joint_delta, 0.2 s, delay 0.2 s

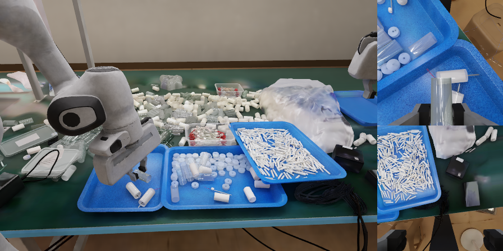R joints 1 -38 0 -159 0 120 46, 324 -391 302, -3 0 -100, 0 -100 0, 78. L joints 42 23 -59 -162 50 169 96, 274 188 72, -7 -18 -98, -90 43 -1, 21. Camera -168 14 498, 85 7 -52, 8 -100 0

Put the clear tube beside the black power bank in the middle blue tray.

L349547537577498455445498
